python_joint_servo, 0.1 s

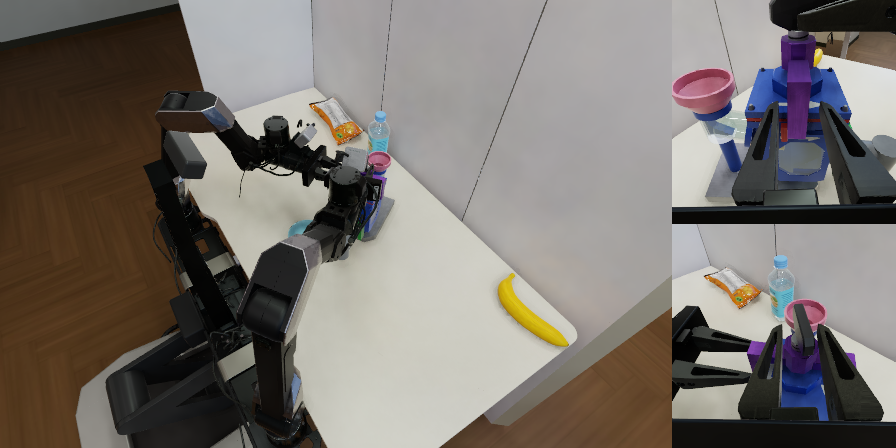R joints 33 102 -62 -33 6 0, 387 -38 235, 75 65 -11, 65 -76 1, 29. L joints -34 111 -45 -64 -22 -1, 363 16 182, 57 -82 -1, -82 -57 1, 33. Camera -15 -563 831, 34 54 -77, 85 -53 0
right.servo_j([0.570, 1.786, -1.081, -0.572, 0.110, -0.001])
right.gripper.move(0.029)
left.servo_j([-0.585, 1.932, -0.783, -1.120, -0.387, -0.023])
left.gripper.move(0.033)

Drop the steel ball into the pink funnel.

right.servo_j([0.547, 1.680, -0.992, -0.545, 0.112, -0.004])
right.gripper.move(0.030)
left.servo_j([-0.548, 1.837, -0.667, -1.126, -0.417, -0.011])
left.gripper.move(0.034)
